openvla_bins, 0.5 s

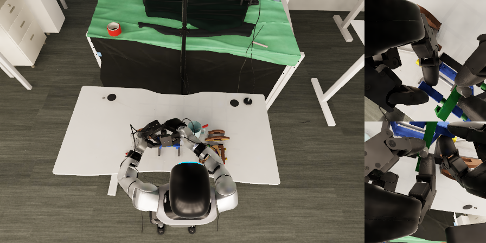R -83 80 1093, -32 62 71, -70 -66 26, 9, tips 4 75 128, 3 93 124, -44 44 62. L -122 120 1101, 62 67 40, 2 49 -87, 13, tips 18 -72 128, 17 -87 130, -33 -36 59. Camera 1129, 2 -50 -87

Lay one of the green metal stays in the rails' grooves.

128 131 132 126 130 131 0 128 128 128 128 128 128 128 128 128 128 128 128 128 128 127 0 128 128 128 128 128 128 128 128 128
